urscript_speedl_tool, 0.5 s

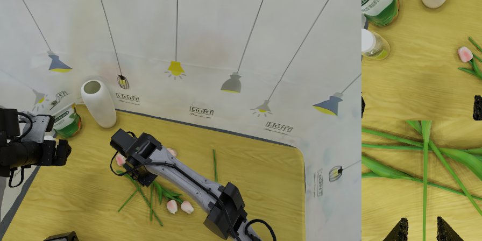R -117 780 220, -16 99 -3, 79 11 -60, 28. L -355 625 257, 3 89 46, 100 -1 -6, 94. Camera 895, 2 87 50, 100 -2 0

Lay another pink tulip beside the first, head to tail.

speedl(in_tool([-0.001, -0.001, 0.000, 0.00, 0.00, 0.00]), a=5) # right
rq_move(180) # right
speedl(in_tool([0.000, 0.000, 0.000, 0.00, 0.00, 0.00]), a=5) # left
rq_move(0) # left
